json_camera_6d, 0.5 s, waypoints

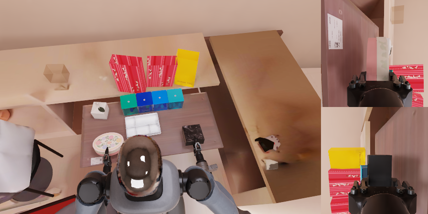R 238 229 1365, -14 -73 67, 2 67 74, 55. L -355 296 1310, -13 -70 70, -2 -71 -71, 53. Camera 1399, 1 -48 -88
{"right": {"position": [0.238, 0.229, 1.365], "rotation": [0.990, -0.115, 0.078, 0.020, 0.674, 0.739], "gripper": 0.055}, "left": {"position": [-0.355, 0.296, 1.310], "rotation": [-0.991, 0.111, -0.078, -0.024, -0.706, -0.708], "gripper": 0.053}}

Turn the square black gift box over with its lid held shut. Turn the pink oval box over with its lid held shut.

{"right": {"position": [0.236, 0.239, 1.410], "rotation": [0.990, -0.114, 0.079, 0.017, 0.664, 0.748], "gripper": 0.013}, "left": {"position": [-0.358, 0.307, 1.357], "rotation": [-0.991, 0.113, -0.076, -0.019, -0.664, -0.747], "gripper": 0.012}}
